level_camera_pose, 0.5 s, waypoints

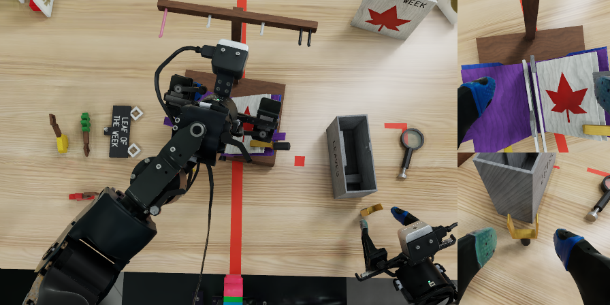R 255 766 57, -31 50 81, 93 0 36, 51. L 3 678 236, 18 84 51, 96 -4 -27, 94. Camera 822, 0 98 22, 100 0 0
R564691264469550581593500536051 L501669309518584551596496473094

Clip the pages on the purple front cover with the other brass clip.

R562693267469550581593500536052
